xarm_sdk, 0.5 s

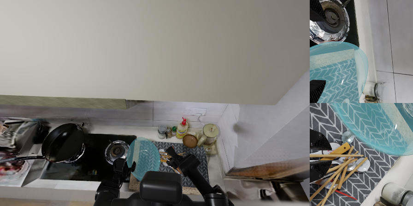R 413 -94 96, 38 29 -88, 69 -73 5, 19. L 376 231 182, 81 -11 -57, -16 -99 -3, 105. Camera -79 31 1390, 65 1 -76, 3 -100 2
right.set_servo_cartesian([413.3, -93.8, 96.1, 176.5, -28.1, 45.0])
right.set_gripper_position(156)
left.set_servo_cartesian([376.5, 231.3, 181.5, -176.9, -55.0, -11.4])
left.set_gripper_position(850)

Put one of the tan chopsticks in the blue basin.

right.set_servo_cartesian([434.4, -77.5, 54.8, 176.4, -27.8, 45.0])
right.set_gripper_position(155)
